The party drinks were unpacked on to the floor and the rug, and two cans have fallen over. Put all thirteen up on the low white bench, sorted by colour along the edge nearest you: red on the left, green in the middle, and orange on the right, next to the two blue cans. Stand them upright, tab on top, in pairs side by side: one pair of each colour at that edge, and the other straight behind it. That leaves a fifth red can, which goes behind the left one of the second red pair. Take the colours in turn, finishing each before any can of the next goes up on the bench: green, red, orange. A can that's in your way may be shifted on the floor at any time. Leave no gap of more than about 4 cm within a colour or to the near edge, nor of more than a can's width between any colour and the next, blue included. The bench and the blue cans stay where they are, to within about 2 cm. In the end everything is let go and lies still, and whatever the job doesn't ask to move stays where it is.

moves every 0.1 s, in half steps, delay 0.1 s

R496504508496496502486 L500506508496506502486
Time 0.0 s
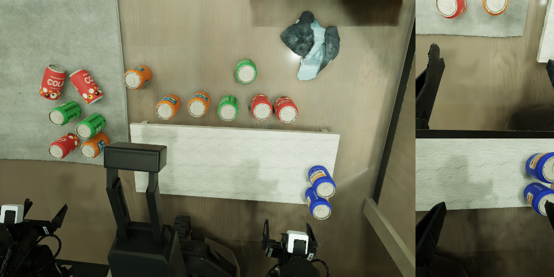C612 R536668131502596529600500493101 L368668132498597522600502499101

R495510516494494502487 L499510516494512504486
R486526537486484507493 L502528536484528505492
R478540551478478509500 L502544552478542507500
R471558565473472515500 L503566568478552507500
R475570575473470513500 L499580574480558507500
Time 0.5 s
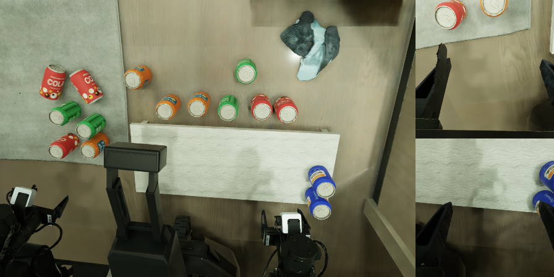C612 R532672136493598521600506503088 L368673138499599514597504478088

R460580584475468515500 L484590577484562499500
R450586588477466513500 L474596579488564491500
R432586589480464509500 L444598579495562486500
R432588587484466499500 L443596577499566470500
R418584586488464495500 L423596574507564470500
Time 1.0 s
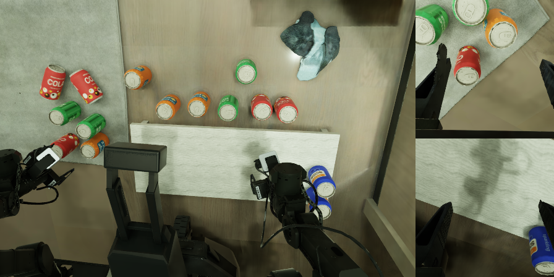C612 R521693158484599495593516532088 L366696158516599500561490421088

R418584586491464488500 L423594572512562465500
R412584584493462486500 L425592566520558465500
R414584582495464482500 L427588563527554467500
R417578576499466482500 L444566545521538477500
R423572570501468482500 L459544530513522485500
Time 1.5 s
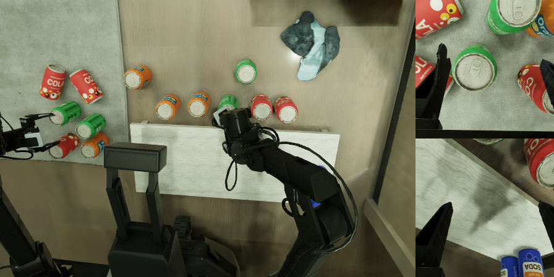C612 R503713178502599486580507559088 L350717174546589499507495400088

R444552551501478488500 L483518515508510494500
R461536532502486494500 L490508510
R487516517502494496500
R496506508
hold
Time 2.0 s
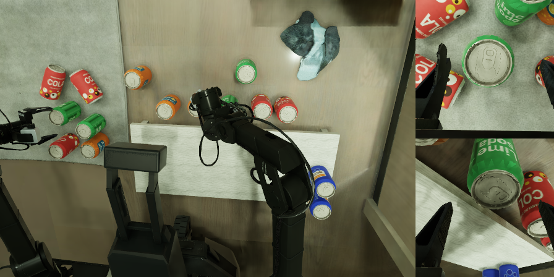C612 R492722187511599488571501570088 L347721177550586500500500400088

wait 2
L500516502
L502534504
L504554506
L504568504
L504558504
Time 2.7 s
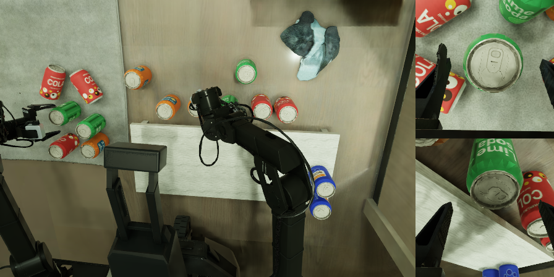C612 R492722187511599488571500570088 L347728178550587500500500400088

L504546504
L502524502
L502510502
hold
hold
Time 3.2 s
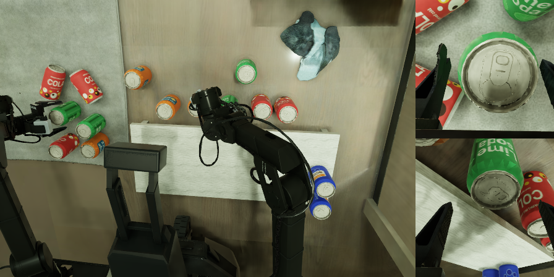C612 R492722187511599488571500570088 L348735178550587500500500400088

L500502500500500500460
L500502500500500500460
L500502498500500500460
L500502500500500500460
L498484498500500500460
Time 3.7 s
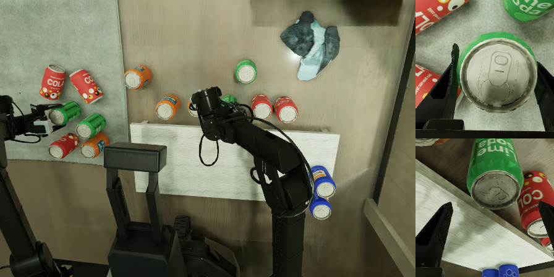C612 R492722187511599488571500570088 L348735178550587500500500400066

L498466498500500500460
L523434513506506502490
L546404536514510501490
L586398550522518501490
L610408547524522501490
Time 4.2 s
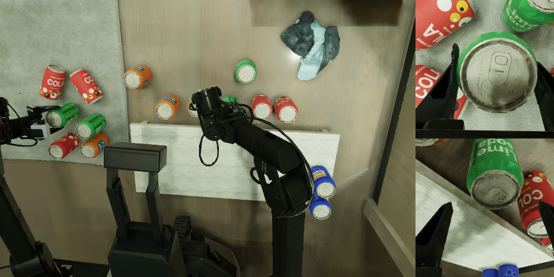C612 R492722187511599488571500570088 L351726179549587501497502400066

L633430518518522497490
L640446496514520497490
L641462468504516494490
L640470450498516492490
L631478436494514492490
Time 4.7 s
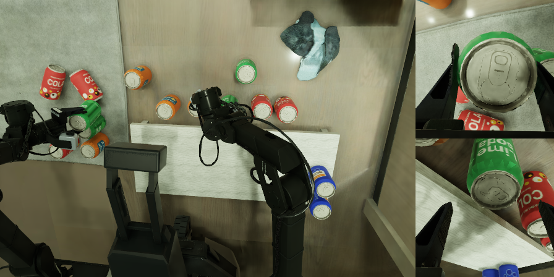C612 R492722187511599488571500570088 L382712182546589503478515404066

L629480430492514490490
L627484424490514490490
L627486422488514491490
L626488412486516493490
L626488408486516493490
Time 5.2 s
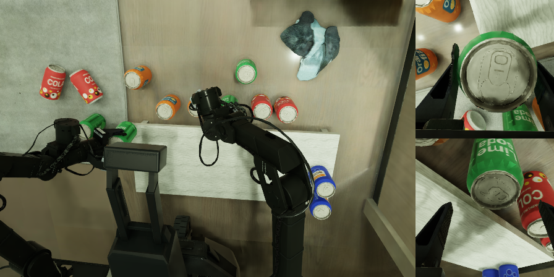C612 R492722187511599488571500570088 L412711165546588491467508406066

L624490406488516493490
L624490404490516494490
L622492400490514496490
L622492400492514494490
L622494402494512496490
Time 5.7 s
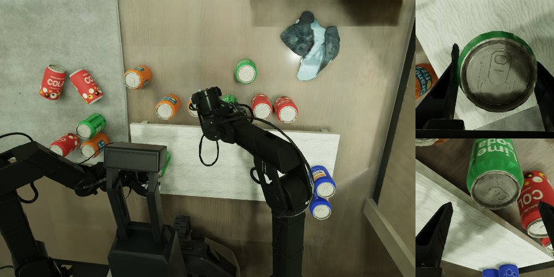C612 R492722187511599488571500570088 L440710143544587479457500410066

L620492404496512496490
L620496402498510496490
L618500403500508496490
L598508419502506496490
L577514434500504496490
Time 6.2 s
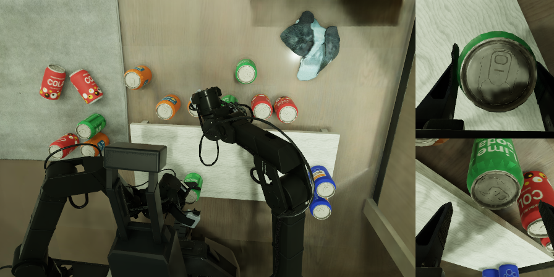C612 R492722187511599488571500570088 L467712121542587475450499413066

L540522466
L518526493
L506514506
L502504506
L502500508
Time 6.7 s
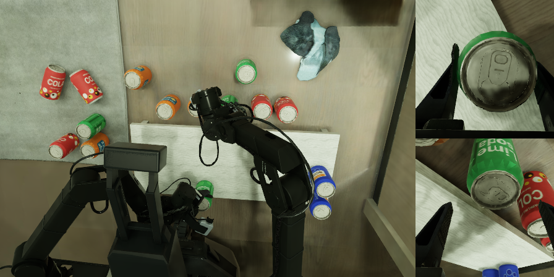C612 R492722187511599488571500570088 L474716113542587474449499414066

L502502506
L502502506
L502502506
L502502504
L502502504
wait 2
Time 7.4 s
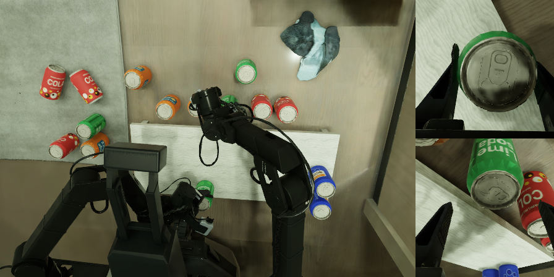C612 R492722187511599488571500570088 L474716114543587474449499414066

hold
R500516500 L500500502502500500522
R500534500498500498500 L500500502502500500522
R502558498 L498500502500500500518
R502570500 L496500494
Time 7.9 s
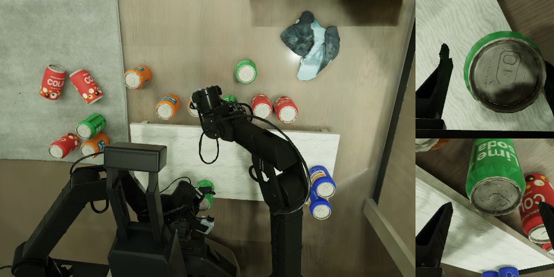C612 R492726187512598487571501571088 L475716115544587475450500413085

R504560500 L496498494
R502544502 L498498496
R500522504
R500508504
hold
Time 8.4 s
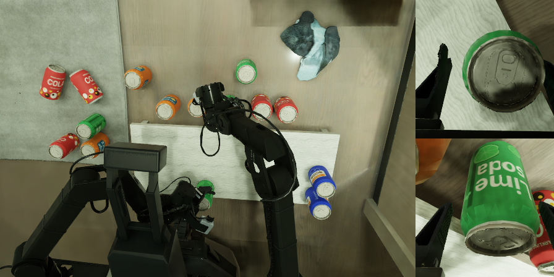C612 R493737186513598487571500571088 L474716115543587475449500414086

hold
hold
R500500504502500502460 L496482502
R500498504502500502460 L494466504
R502498500500500500460 L479438513500498502500
R502498500500500500460 L465420520496494504500
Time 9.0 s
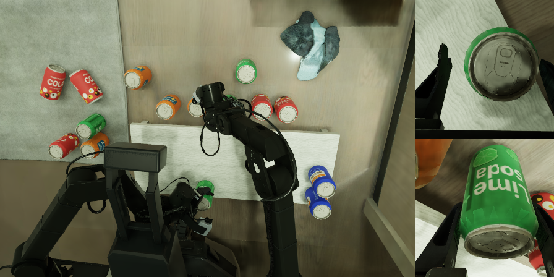C612 R492737187512599488571500571066 L473712115543587474450499414086

R502480502500500500460 L432428539487480515500
R502464502500500500460 L404448554479468523500
R502422496504498500490 L383482567477460533500
R498386490510498500490 L375502570474456539500
R496376460512494501490 L371518568474452541500
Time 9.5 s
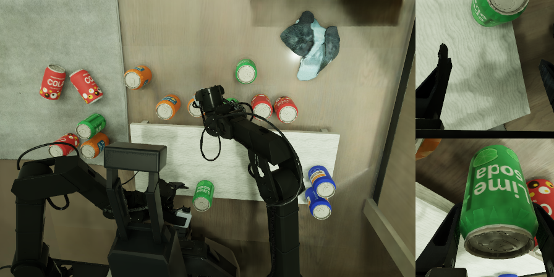C612 R494729185514598489570498571066 L453700126533589470475477406086

R499388434514490501490 L373522570478450541500
R503422392506486502490 L371526568480448543500
R502450368500484502490 L373528566480446543500
R505474356496484500490 L375530570484444545500
R505484352494484502490 L375530570488446547500
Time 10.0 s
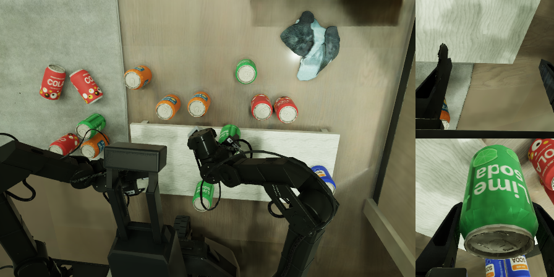C612 R495709165516599497564492576066 L421705142514591461531458415086

R507492354494484500490 L375530570490446547500
R505498352494484500490 L375532568492446546500
R503506350490482502490 L375534568494446548500
R505510350488482503490 L375536566496446550500
R502520378490486500490 L379542564498450546500
